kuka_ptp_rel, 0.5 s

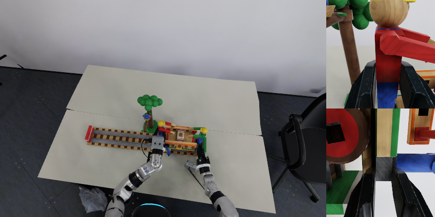R joints -47 -60 65 11 -10 15 -35, 401 -192 73, 98 20 -2, 2 1 100, 16. L joints -60 14 -33 5 -37 25 51, 435 10 187, 100 -4 0, -4 -100 -1, 22. Camera 49 -21 1073, 49 3 -87, 9 -100 1

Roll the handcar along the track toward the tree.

R: GRIP(13.7)
L: PTP_REL {A1 0.43, A2 0.00, A3 -0.43, A4 0.23, A5 0.21, A6 -0.73, A7 -0.04}
L: GRIP(16.0)
